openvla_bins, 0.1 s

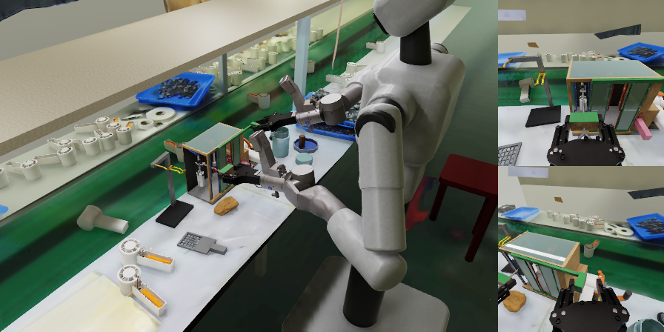R 32 -138 1348, -91 16 38, 24 -54 80, 41. L -66 18 1222, -81 -13 58, 56 -47 68, 50. Camera 825, -1 -83 -56

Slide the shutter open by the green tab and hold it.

128 128 128 128 128 128 144 128 126 126 128 128 128 29
